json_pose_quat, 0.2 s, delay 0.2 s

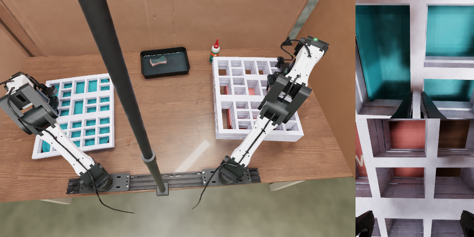R 328 -505 159, 1 4 -100, -8 -100 -4, 86. L 342 524 45, 6 0 -100, 10 -100 1, 8. Camera -162 -45 873, 47 -2 -88, -5 -100 -1
{"right": {"position": [0.328, -0.505, 0.159], "rotation": [0.018, -0.999, 0.042, -0.006], "gripper": 0.086}, "left": {"position": [0.342, 0.524, 0.045], "rotation": [0.001, 0.998, 0.050, 0.032], "gripper": 0.008}}

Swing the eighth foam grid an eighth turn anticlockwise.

{"right": {"position": [0.307, -0.489, 0.189], "rotation": [0.003, -0.999, 0.046, -0.027], "gripper": 0.093}, "left": {"position": [0.343, 0.524, 0.052], "gripper": 0.000}}
